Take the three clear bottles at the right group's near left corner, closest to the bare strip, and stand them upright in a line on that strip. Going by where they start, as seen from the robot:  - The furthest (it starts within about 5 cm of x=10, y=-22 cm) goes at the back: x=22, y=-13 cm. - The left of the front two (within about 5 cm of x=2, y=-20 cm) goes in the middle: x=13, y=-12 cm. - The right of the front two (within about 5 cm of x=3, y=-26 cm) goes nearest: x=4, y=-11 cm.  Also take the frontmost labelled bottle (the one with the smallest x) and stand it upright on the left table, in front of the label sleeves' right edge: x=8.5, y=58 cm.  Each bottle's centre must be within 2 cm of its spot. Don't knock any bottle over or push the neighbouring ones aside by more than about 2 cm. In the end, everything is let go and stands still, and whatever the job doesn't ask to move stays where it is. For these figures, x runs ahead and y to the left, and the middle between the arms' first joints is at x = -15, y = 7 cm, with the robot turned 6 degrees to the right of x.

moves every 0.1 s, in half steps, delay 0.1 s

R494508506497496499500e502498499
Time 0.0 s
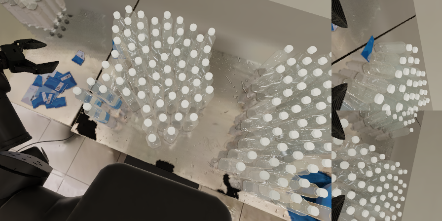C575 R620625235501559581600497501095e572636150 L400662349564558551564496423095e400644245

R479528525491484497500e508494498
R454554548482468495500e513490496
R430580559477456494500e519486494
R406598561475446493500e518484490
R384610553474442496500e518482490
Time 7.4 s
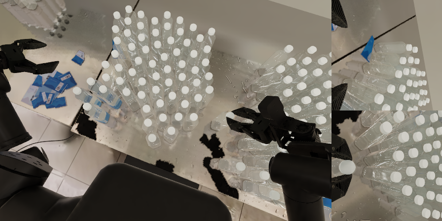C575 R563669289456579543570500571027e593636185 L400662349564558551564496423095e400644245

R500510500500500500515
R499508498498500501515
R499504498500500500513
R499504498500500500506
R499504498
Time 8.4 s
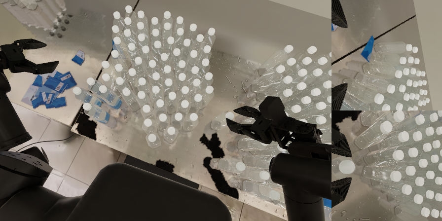C575 R564668289456579544570499571040e593636184 L400662349564558551564496423095e400644245

R510482491
R510480491
R511478488
R510480491
R510482493
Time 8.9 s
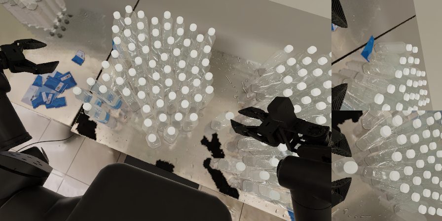C575 R566663287456579544570499571040e595634184 L400662349564558551564496423095e400644245

R510480491
R508488493
R503496497
hold
R501502497
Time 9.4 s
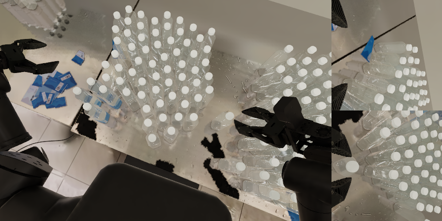C575 R567659286457579544570499571040e596633183 L400662349564558551564496423095e400644245

R501504496
R501504496
R501504497
R501504497
R499502498
R499504498
R501504496
R501504496
R501504496
R501504497
R501504497
R498504492e498502494
R496504480499498504500e491506478
R493506463500498508500e479510452
R493510444501498510500e469512428
R496512426503498510500e459508408
R504514411502498508500e452500391
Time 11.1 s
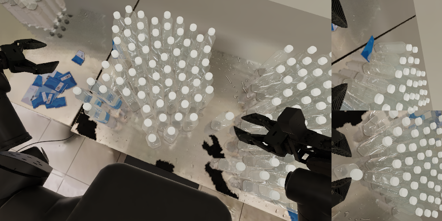C575 R566659279452575545569500573040e592634174 L400662349564558551564496423095e400644245

R510514396e447486384
R514514389496500501500e447472384
R516512388492500496500e449460390
R515510393492498494500e455452401
R510506405491498492500e459450416
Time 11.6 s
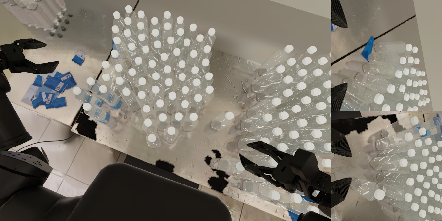C575 R568660255451575545567499575040e581629149 L400662349564558551564496423095e400644245

R510506424489498493500e468456437
R504504451492498496500e482470462
R501504477e490486482
R500504492
R499502496
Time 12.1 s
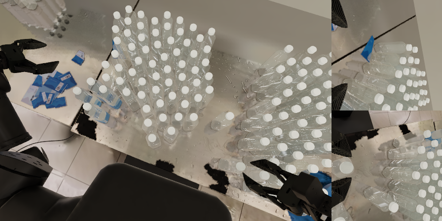C575 R570660243454579540565500576040e576622137 L400662349564558551564496423095e400644245

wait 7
R501514502
R501524504
R498522501
R496522501
R497526503
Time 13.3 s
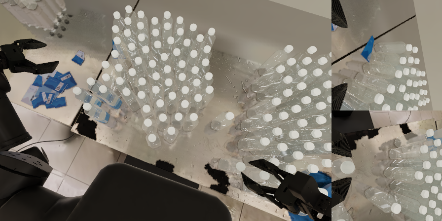C575 R570663243454579540565500576040e575622137 L400662349564558551564496423095e400644245

R494532502
R494522502
R494522502
R493524504
R494518502500500500460
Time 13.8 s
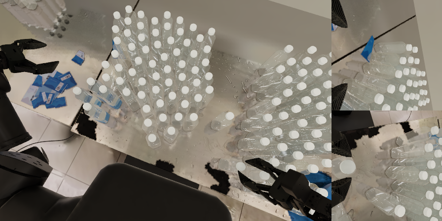C575 R569669244454579541566500576040e574622137 L400662349564558551564496423095e400644245

R496510499500500500460
R497504499498500501470
R499504498499500503474
R499504498499500503474
R499504498498500501474
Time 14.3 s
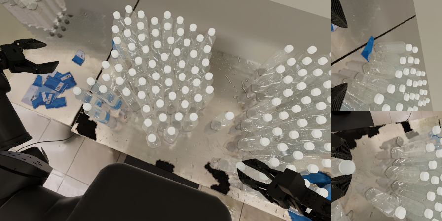C575 R569670244454579541565499576027e574622137 L400662349564558551564496423095e400644245

R499496503
R495486506
R491480513
R488474521
R486474523
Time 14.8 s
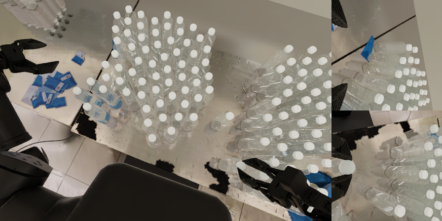C575 R568668246454579540566501575027e577623139 L400662349564558551564496423095e400644245

R488482516
R490482516
R488480516
R486474521
R488482516
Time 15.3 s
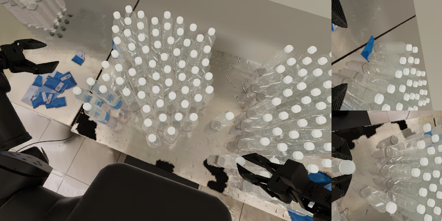C575 R567664249454579540566501575027e581624143 L400662349564558551564496423095e400644245

R490482516
R489478518
R490482514
R494490508
R496498501
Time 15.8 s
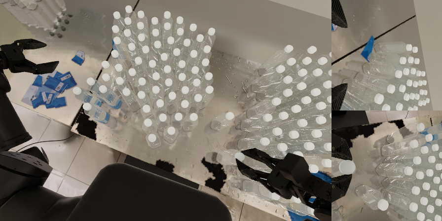C575 R565660252454579540566500575027e585625148 L400662349564558551564496423095e400644245

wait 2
R494502508e500506506
R484512528503500503490e504518526
R472524553e511532549
R461532564e515538569
R456530566500494500490e520536578
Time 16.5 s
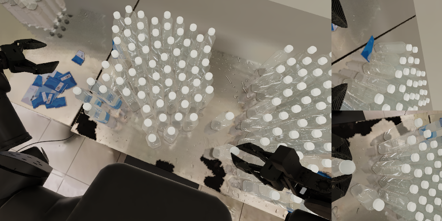C575 R561664259453578541567501575027e586628152 L400662349564558551564496423095e400644245

R460526559501492497490e518526572
R475516541e513516548
R489504518e507506523
R500500506
hold
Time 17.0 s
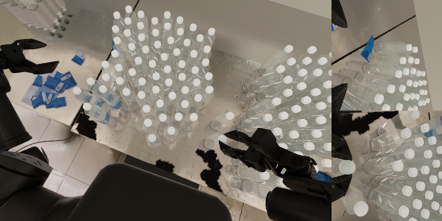C575 R554669268452578539564500577027e589634164 L400662349564558551564496423095e400644245

hold
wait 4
R500504500
R500508500
R499510498498500501514
R497508499498500501514
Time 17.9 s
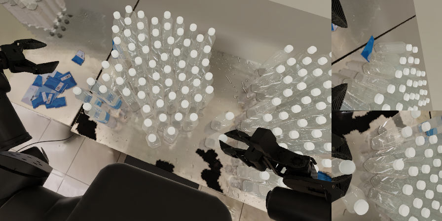C575 R555670268453579540564500577027e589633164 L400662349564558551564496423095e400644245

R497504499500500500513
R499502498500500500506
hold
hold
R505494496
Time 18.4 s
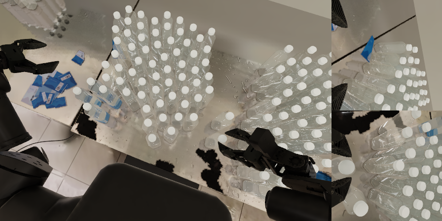C575 R555670268452579540564500577040e589633164 L400662349564558551564496423095e400644245

R508488493
R510480491
R511476488
R510480493
R510480493
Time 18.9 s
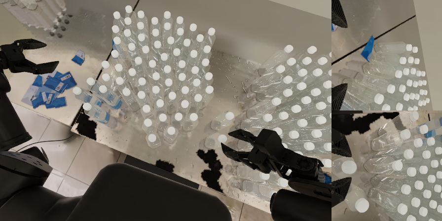C575 R556666267452579540564499577040e590632163 L400662349564558551564496423095e400644245

R510476491
R510478493
R510482493
R510480493
R506488494
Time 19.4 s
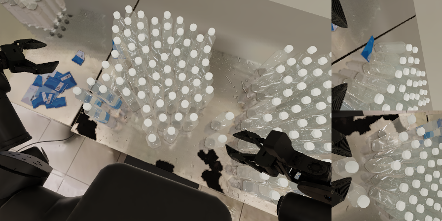C575 R558661265452579540564500577040e591631163 L400662349564558551564496423095e400644245

R504496499
hold
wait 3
R503502497e499500496
R514504490499502503500e493498483
R530506480499504504500e482496464
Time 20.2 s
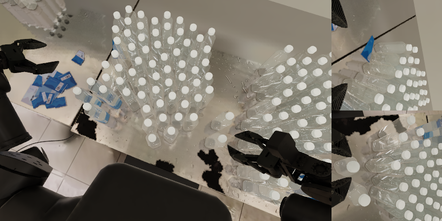C575 R559660264452579540564500577040e591630162 L400662349564558551564496423095e400644245

R546510467500506506500e471492446
R561514452500506506500e462486432
R573516438497508505500e460478424
R581514425496510501500e457468423
R585508415497512499500e457462421
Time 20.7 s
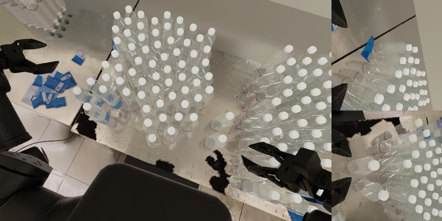C575 R572661255450576542566501576040e584627149 L400662349564558551564496423095e400644245

R580504413497510497500e457456428
R572502415496510495500e462458438
R556498430496508495500e471464453
R533498452497506497500e480476470
R514500479e492488488
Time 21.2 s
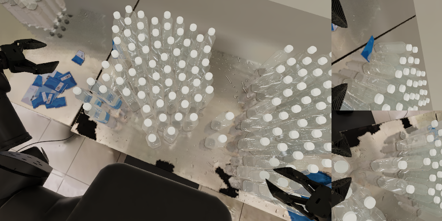C575 R589660236456578544570500571040e576618135 L400662349564558551564496423095e400644245

R504502492
hold
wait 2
R500514500
R499524503
R496522501
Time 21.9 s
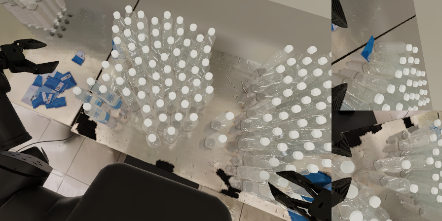C575 R590661235457579544571499571040e575617133 L400662349564558551564496423095e400644245

R496522501
R497528503e506492498
R495532504e506494498
R494522500
R494520502
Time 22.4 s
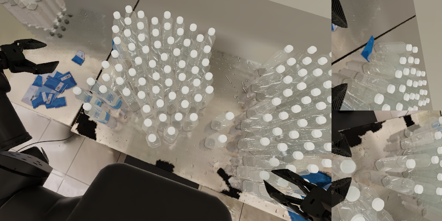C575 R589668236456578544571500570040e575617133 L400662349564558551564496423095e400644245

R493524504
R494520502498498501460
R496510501498498501460
R501504502500500500470
R498502501500500500474
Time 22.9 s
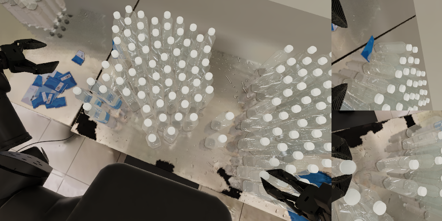C575 R589671237456579543571500571027e575617133 L400662349564558551564496423095e400644245

R498502501500500500474
R498502501500500500474
R496494499
R491484499
R485478498
R481474500
R478474496
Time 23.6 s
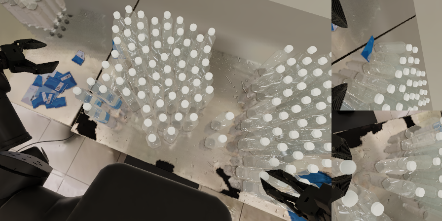C575 R587668236456579543571501571027e575617133 L400662349564558551564496423095e400644245

R485482498
R485484498
R483480499
R479474498
R485482498
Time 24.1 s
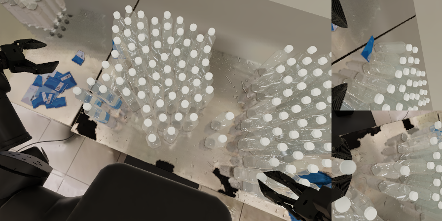C575 R583664236456579543571501571027e573616131 L400662349564558551564496423095e400644245

R485482498
R482480497
R485484500
R494492500
hold
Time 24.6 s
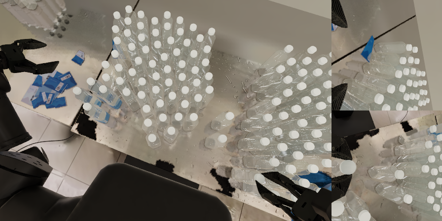C575 R579660235456579543571501571027e571616131 L400662349564558551564496423095e400644245

hold
hold
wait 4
R493502504500498500490e503504503
R474512517500492500490e510512514
R444522530501484502490e518524526
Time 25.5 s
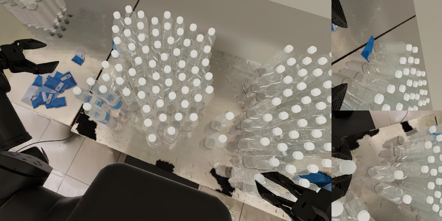C575 R578661236456579543570500571027e572616131 L400662349564558551564496423095e400644245

R418526540501476504490e528534537
R403526545501472504490e533538546
R397522540501468502490e535536552
R399518533502468499490e534532550
R413514525501472497490e529526546
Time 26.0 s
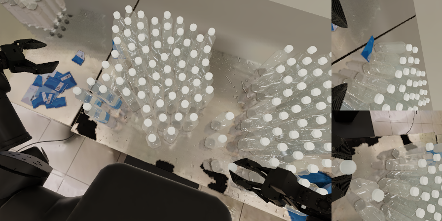C575 R558667244447578532554501584027e577623140 L400662349564558551564496423095e400644245

R431510515501478497490e522518537
R456504507502486499490e513510523
R480500504502494499490e507504510
R497500503
hold
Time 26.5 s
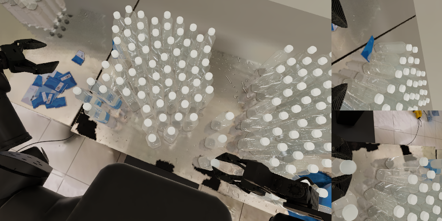C575 R546669247444579526542500591027e581627146 L400662349564558551564496423095e400644245

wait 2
R500506500
R500510500
R499510498498500501540
R499508498498500501540
R500504500500500500540
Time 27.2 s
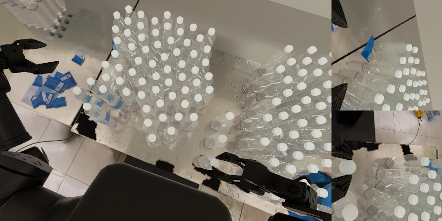C575 R546670247444579526542500591039e581627146 L400662349564558551564496423095e400644245

R500504500500500500540
R499504498498500501533
R501504497498500501523
R509494495498500501512
R514484491
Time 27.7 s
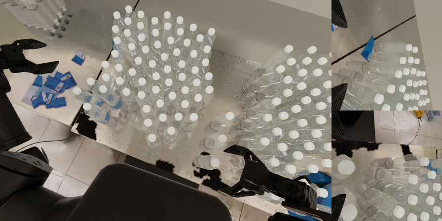C575 R546670247444579526542500591093e581627146 L400662349564558551564496423095e400644245

R513488496
R511486496
R513482494
R517478493
R515482493
